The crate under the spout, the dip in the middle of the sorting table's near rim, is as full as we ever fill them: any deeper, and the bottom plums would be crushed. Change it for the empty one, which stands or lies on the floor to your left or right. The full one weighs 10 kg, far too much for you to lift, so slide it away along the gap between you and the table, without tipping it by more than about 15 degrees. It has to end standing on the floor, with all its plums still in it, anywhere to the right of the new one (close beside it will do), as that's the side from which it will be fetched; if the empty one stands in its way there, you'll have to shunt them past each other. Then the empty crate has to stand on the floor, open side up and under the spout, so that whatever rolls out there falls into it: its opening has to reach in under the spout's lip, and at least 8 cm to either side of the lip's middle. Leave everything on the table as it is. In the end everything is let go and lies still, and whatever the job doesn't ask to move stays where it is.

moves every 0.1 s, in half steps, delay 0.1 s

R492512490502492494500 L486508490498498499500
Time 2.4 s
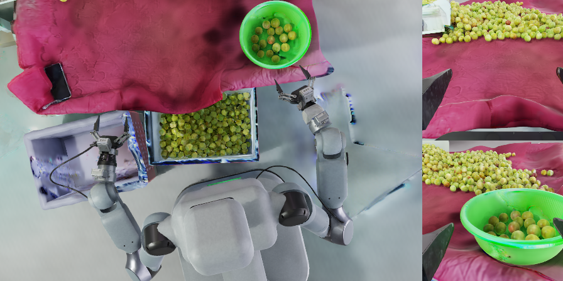C594 R548830301454527585588502547102e595837151 L389827262505525597600500495102e415841110

R485522479505484489500 L470514480494498500500
R483538471505476483500e544446483 L452522471490496499500e472454464
R481548464505472481500e547442488 L445526467490496499500e466442458
R479554461506470479500 L440532461487496501500
R479552461506472479500 L442532462488494499500
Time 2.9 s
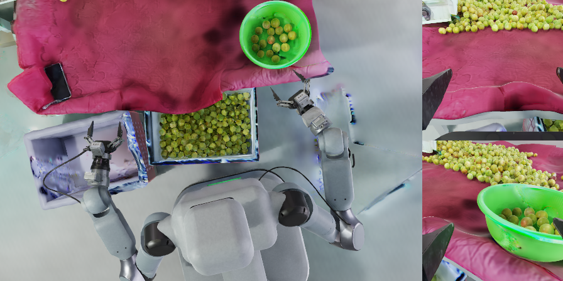C594 R543837295442528577577487563102e602828149 L380831256504531595600499496102e411833104

R477548461506470479500 L440528461488494499495e477450469
R475548460506470479500 L442528462488496499495e472438466
R479548463506472479500 L438530461487496501495
R477548461506470479500 L442530462488494499500
R479546463506470479500 L442528462488494499500e480452480
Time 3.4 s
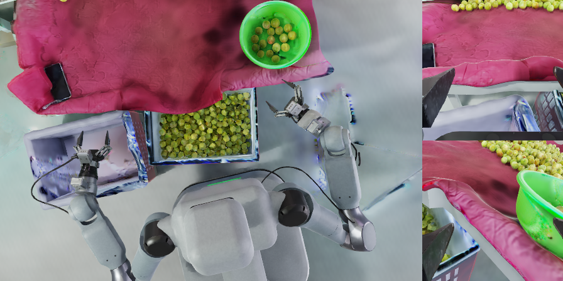C594 R537848285430537561553469579102e609821151 L366838247500540592600498500096e406823098

R480544466506470479500 L444528462488496499500e475442479
R481540470505470481500 L438530461488496499500
R482538473505470481500 L440530461490496499500
R484534475508472479500 L440528461490494499495e480456489
R483532477508472479500 L442528462488494499495e476448489
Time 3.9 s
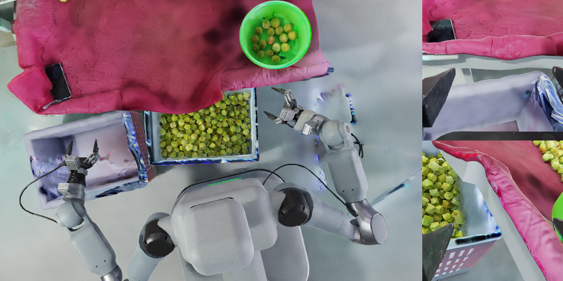C594 R532858277424547544523457587102e616815158 L353845238498549587600497504095e402813095

R483528479506470479500 L440528459487494501495
R486526482506470477500 L442526460488496499500
R490524485508470479500 L442526462488496499500
R490522485508470479500 L439528463490494499500e475458502
R492520490508470477500 L440528461490494499500e475454502
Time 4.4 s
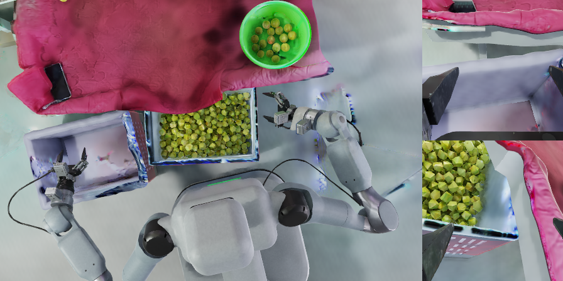C594 R529865272425560527491450586102e623809171 L339852229495557582600497508090e396805094

R490518491508470479500 L441530457488496499500
R493516494506470479500 L440528459488496499500
R495516495506470477500 L440528461487494501500
R498512499508470477500 L440526461488494499495
R496512499506470479500 L442526462488496499495e472468511
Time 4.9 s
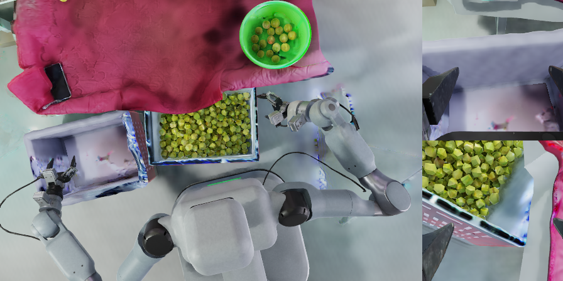C594 R527869270433573512458450576102e628797189 L325859219493565576599497512089e391797096

R498512501506470477500 L440526459488496499495e472466513
R500512500508470477500 L442528460490496499500
R502514501506470477493 L440528459490494499500
R502516499505470474493e444320634 L442528460488494499500
R509520498505470472488 L442528460488496499500
